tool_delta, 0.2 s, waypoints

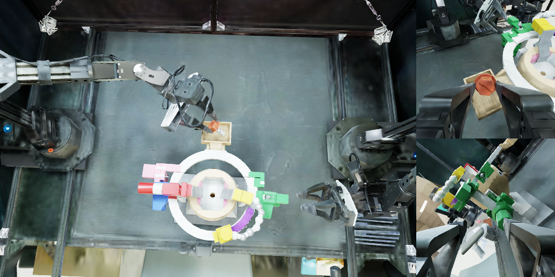R 241 840 68, -100 1 7, 5 78 62, 45. L 5 765 253, 74 53 -40, -46 -3 -89, 26. Camera 1008, 0 96 27, 100 0 0

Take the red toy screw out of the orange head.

R500500500500500500500 L495501502500499498474
